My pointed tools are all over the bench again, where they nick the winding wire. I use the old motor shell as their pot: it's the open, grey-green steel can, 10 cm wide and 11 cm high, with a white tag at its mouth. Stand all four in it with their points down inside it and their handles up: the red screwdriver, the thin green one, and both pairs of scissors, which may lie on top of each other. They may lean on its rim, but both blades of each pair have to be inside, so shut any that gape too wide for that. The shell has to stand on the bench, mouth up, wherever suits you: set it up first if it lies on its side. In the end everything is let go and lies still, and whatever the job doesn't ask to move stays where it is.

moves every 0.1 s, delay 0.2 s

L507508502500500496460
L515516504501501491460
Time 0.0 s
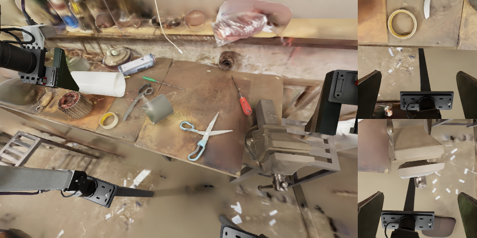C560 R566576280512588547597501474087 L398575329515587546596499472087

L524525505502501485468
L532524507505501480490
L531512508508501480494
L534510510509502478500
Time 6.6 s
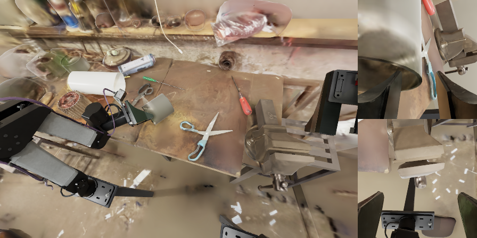C560 R566576280512588547597501474087 L453627329589511544530413461039

hold
hold
hold
L500499500501501500462
L500499500501501500462
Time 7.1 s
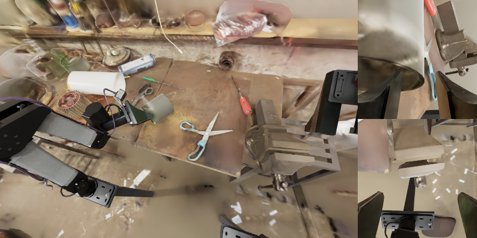C560 R566576280512588547597501474087 L453627329589511544530413461039

L500500500501500500481
L499505496498500501494
L499505496498501500494
L499505496498501500494
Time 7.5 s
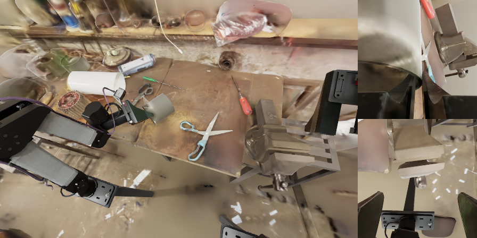C560 R566576280512588547597501474087 L453626330589509545529413459008

L499496497
L500487497
L502480510495500498494
L505474523493499496494
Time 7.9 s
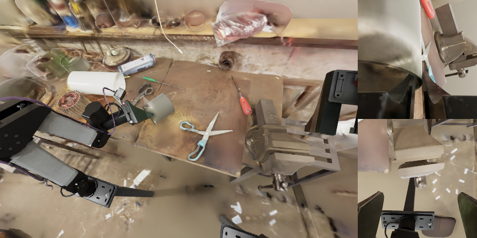C560 R566576280512588547597501474087 L453626330589510544530413460008

L507472529494499494494
L508473536493498493494
L509474542493496491494
L510474549493495490494
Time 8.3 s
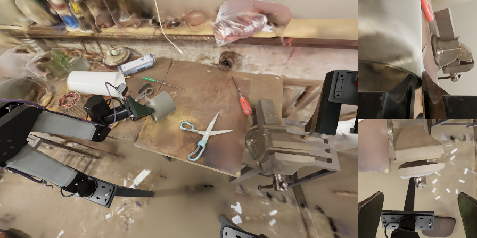C560 R566576280512588547597501474087 L455624335589515544529408472008

L507476538497496492494
L506474539495495492494
L508473542492494492494
L508473542492494493494
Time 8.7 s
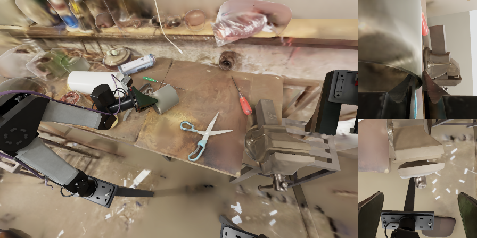C560 R566576280512588547597501474087 L458622345588515545525405483008

L508472540489492495494
L508470537486491496494
L509469532484490499494
L509469526482489501494
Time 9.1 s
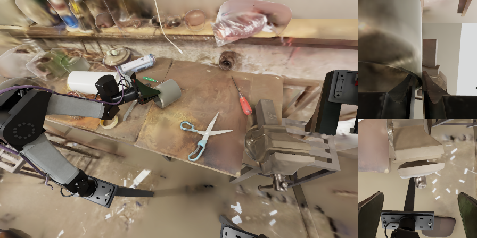C560 R566576280512588547597501474087 L461620356585522547523403503008

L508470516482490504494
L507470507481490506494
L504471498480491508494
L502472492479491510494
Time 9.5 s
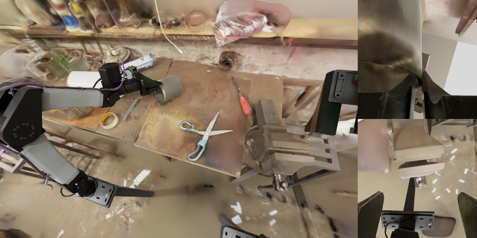C560 R566576280512588547597501474087 L463617364579536550526407526008

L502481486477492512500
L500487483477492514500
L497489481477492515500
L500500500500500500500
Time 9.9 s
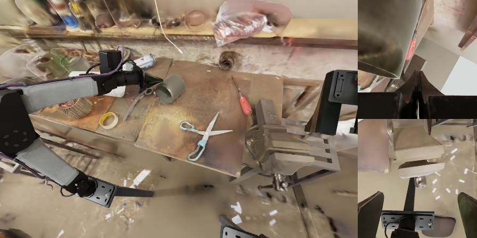C560 R566576280512588547597501474087 L465612363572552546532416544000

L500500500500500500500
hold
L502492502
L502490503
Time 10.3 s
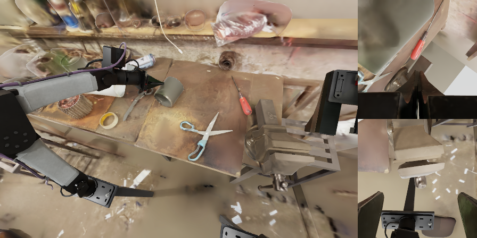C560 R566576280512588547597501474087 L465614360567561542537424553000

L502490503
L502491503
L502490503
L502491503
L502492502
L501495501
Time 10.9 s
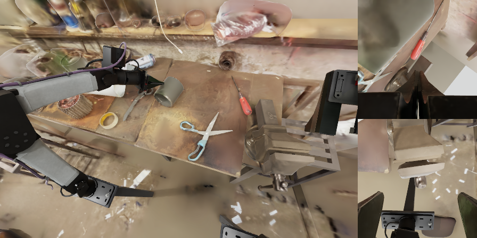C560 R566576280512588547597501474087 L465613361567561543536423553000

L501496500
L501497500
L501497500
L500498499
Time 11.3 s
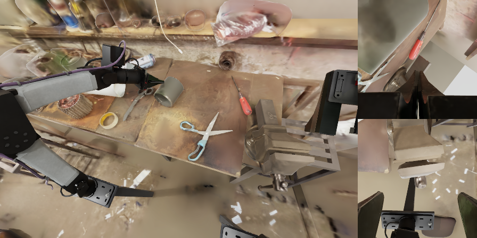C560 R566576280512588547597501474087 L465612361567560543536422552000

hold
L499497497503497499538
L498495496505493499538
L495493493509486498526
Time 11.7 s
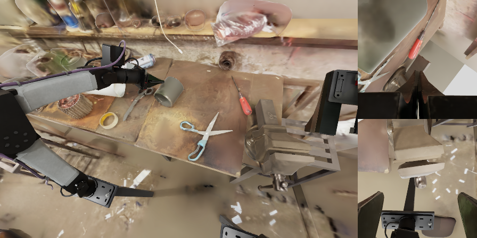C560 R566576280512588547597501474087 L466612361568560543536422552006

L493489492512481497500
L493483492516478496500
L492480497519475495500
L489483499520474494500
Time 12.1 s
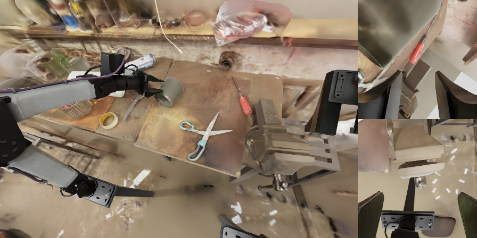C560 R566576280512588547597501474087 L464615356563559550532421553038

L486486499520472494500
L484487499520472493500
L483486498521471492500
L481487498522471491500
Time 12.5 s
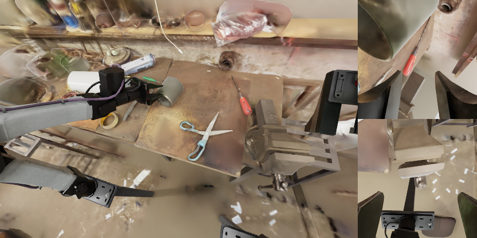C560 R566576280512588547597501474087 L463616350552550570521414546038

L480487498522471490500
L479489500522470490500
L478491501522470489500
L478498502520471490500
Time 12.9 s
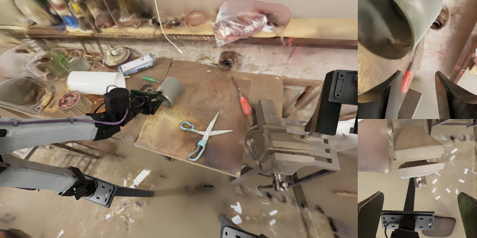C560 R566576280512588547597501474087 L462619346539538584512408537038

L476504502516473491500
L477500502514476491500
L479493502512480491500
L480493500511483492500
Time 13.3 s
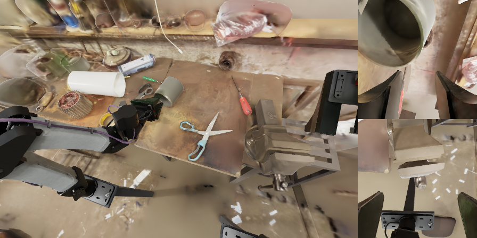C560 R566576280512588547597501474087 L460623345523523594503403524038

L480498498509485494500
L481504496507486495500
L481507494506487496500
L481506494506487497500
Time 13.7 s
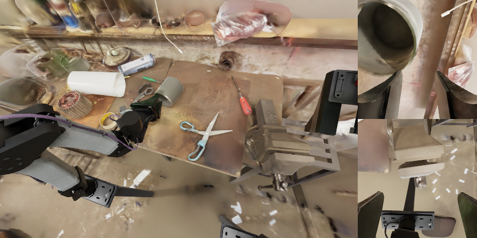C560 R566576280512588547597501474087 L459622346513513598495401514038

L482505494505489497500
L483503496503491498500
L484501496502493499500
L485502496501494500500
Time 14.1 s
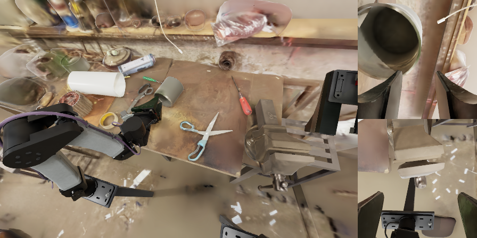C560 R566576280512588547597501474087 L458623345507509599490401509038

L486504496501494501500
L487505495500495502500
L490505496500496502500
L494505498500497502500
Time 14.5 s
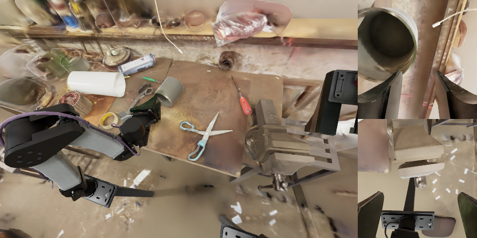C560 R566576280512588547597501474087 L456622345503507600489401507038

L497503499
L499502499
hold
hold
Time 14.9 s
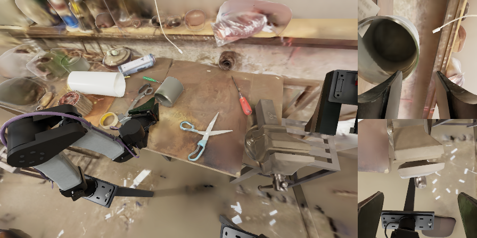C560 R566576280512588547597501474087 L454623344500507600490401507038

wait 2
L501500513500504500500
L500500524500506500500
L502500523500506500500
L509498525500506499500
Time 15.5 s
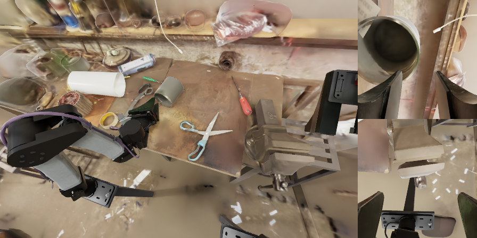C560 R566576280512588547597501474087 L454624345501507600491401507038

L519495522501506498500
L521496522500506498500
L516500521499504500500
L511504517498503501500
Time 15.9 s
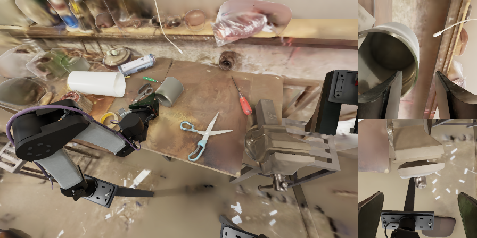C560 R566576280512588547597501474087 L455623351503506600489401506038

L510505515498503502500
L509505513498503502500
L509504514498502502500
L509504515
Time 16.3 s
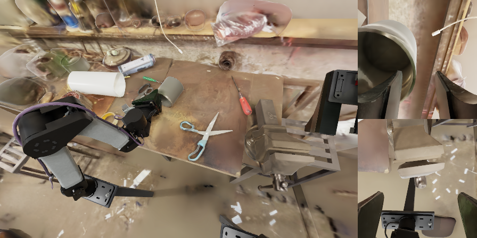C560 R566576280512588547597501474087 L457623355505506600489401506038

L509504515
L507504513498502501500
L505504510498502501500
L504504508
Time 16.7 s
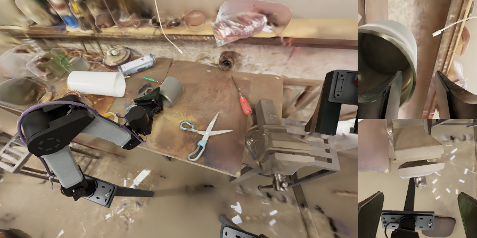C560 R566576280512588547597501474087 L459623358505506600489401506038

L504503508
L504503508
L504503508
L503503506
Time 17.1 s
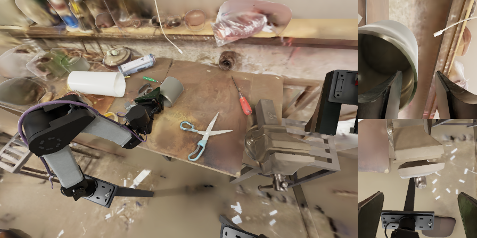C560 R566576280512588547597501474087 L459623358505506600489401507038

L502503503
L501502501
hold
hold
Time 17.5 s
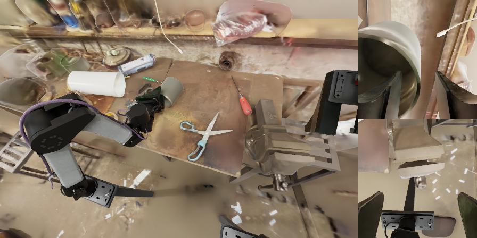C560 R566576280512588547597501474087 L460624360506508600491401508038

hold
hold
L500499500501499500463
L500499500500500500463
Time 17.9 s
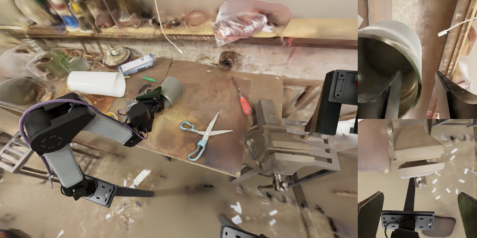C560 R566576280512588547597501474087 L460624360507508599491401508038

L499498500501500500482
L501501498500501501495
L501501498500501501495
L501501498500501501495
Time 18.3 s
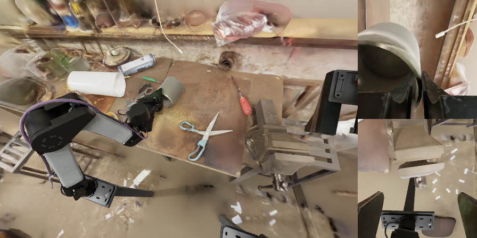C560 R566576280512588547597501474087 L460624360506507600489401508007

L501497498497502503495
L500493498494503505495
L501487498489506508495
L500483497484507511495
L500482496482508512495
L501483496481508512495
